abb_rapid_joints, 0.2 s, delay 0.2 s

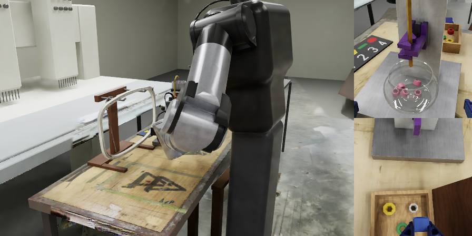R joints -57 -85 71 -94 49 -57 -12, 329 -243 111, -7 63 -78, 97 23 9, 13. L joints 8 50 -39 -118 -44 -14 26, 254 23 92, 47 -86 -21, -88 -48 0, 95. Camera -344 993 497, 49 -82 -30, -86 -52 0
T_ROB_R: MoveAbsJ [-57.3,-85.3,70.7,-94.1,49.0,-56.8,-12.1], vmax, fine, tool0;
T_ROB_R: g_MoveTo 12.9;
T_ROB_L: MoveAbsJ [8.1,50.0,-39.2,-117.6,-44.3,-14.1,25.8], vmax, fine, tool0;
T_ROB_L: g_MoveTo 95.4;

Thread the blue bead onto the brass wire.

T_ROB_R: MoveAbsJ [-60.7,-89.6,66.0,-100.0,38.1,-62.2,-7.3], vmax, fine, tool0;
T_ROB_R: g_MoveTo 10.2;
T_ROB_L: g_MoveTo 95.7;
